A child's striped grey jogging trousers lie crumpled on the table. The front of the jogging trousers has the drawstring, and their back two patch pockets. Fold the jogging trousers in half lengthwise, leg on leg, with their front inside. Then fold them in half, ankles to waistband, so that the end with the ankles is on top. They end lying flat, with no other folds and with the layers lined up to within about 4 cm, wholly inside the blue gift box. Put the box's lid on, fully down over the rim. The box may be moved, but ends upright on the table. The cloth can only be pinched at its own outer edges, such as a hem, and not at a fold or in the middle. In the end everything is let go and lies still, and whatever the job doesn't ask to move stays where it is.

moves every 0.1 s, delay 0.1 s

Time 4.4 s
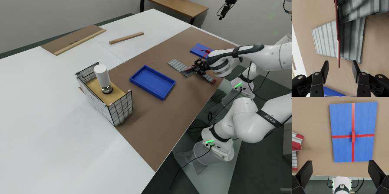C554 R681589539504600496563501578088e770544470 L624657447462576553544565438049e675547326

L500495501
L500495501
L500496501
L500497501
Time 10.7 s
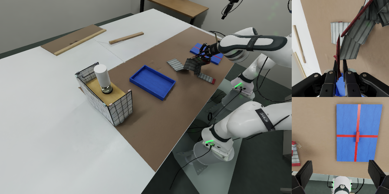C554 R681584531498600497557503582088e776544465 L619623448458577548543563435012e670545307

R501491475501492508500 L500467480491501504490
R500489471501491509500 L501461480490501504490
R500491476501493508500 L501469483492501503490
R500490475501492508500 L502467483492501503490
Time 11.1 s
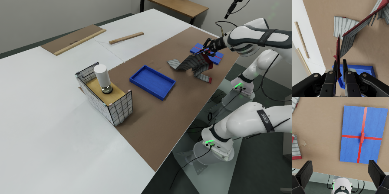C554 R681581525493600498552505585088e780543461 L619613445454578544541562433012e672546303

R500490474501492508500 L502466482491501503490
R500489472501491509500 L501461480490500504490
R500491477501492507500 L502469483492501503490
R500490475501492508500 L502468483492501503490
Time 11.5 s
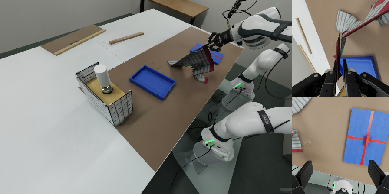C554 R681578518487599498546508589088e785543457 L619602441450578539539560430012e674547299

R499489473501491509500 L501466482491501503490
R499487469501490510500 L501461481490501504490
R500490476501492508500 L501470485491501503490
R500489474501492508500 L501468485491501503490
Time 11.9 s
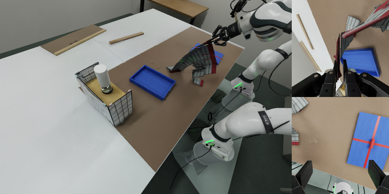C554 R681573510480598498537510592088e791544453 L619589437447577534537558427012e675548298

R499488471501491509500 L500466484491501504490
R498485466501489510500 L499460483490501505490
R499483462502488512500 L499456482490501506490
R500481460502488512500 L499454482490500507490
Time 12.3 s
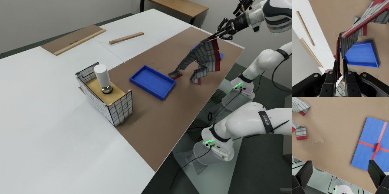C554 R681569501473596496528512595088e797546450 L620578434444577530535555425012e675548297

R501481460502488512500 L499455483490500507490
R501481458502487513500 L499455484490500507490
R500481457502487513500 L498456485489500506490
R499481458502487513500 L496457487489500506490
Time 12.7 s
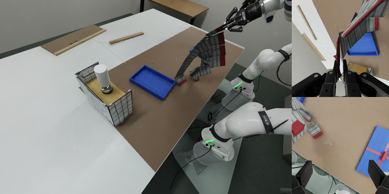C554 R681562488464593494515512598088e804548447 L621564428438574525532554422012e675548298

R499481458502487513500 L495458489490500506490
R499480457502487513500 L494459490490500506490
R499480457502487513500 L495460490490500506490
R499486469502490510500 L495471493491500504490
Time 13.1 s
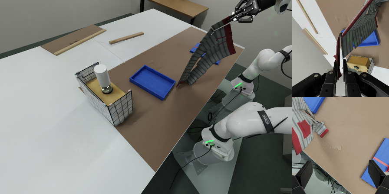C554 R681556477455589491504512599088e810551445 L620552425434572522530552420012e675548300

R499485469502490510500 L495471493491500504490
R498484466502489511500 L495469492491500504490
R497481460502487512500 L495464490491500505490
R498485468502489510500 L496471492492501504490
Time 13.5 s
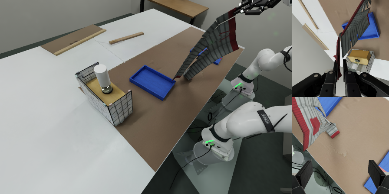C554 R681551467449585488493510599088e815553444 L620543423430569518528550418012e674547303

R499484467502489510500 L496470492492501504490
R498482465502489511500 L495467491491500504490
R498481462501488512500 L495465490491500505490
R498484468501490510500 L495471493492500504490
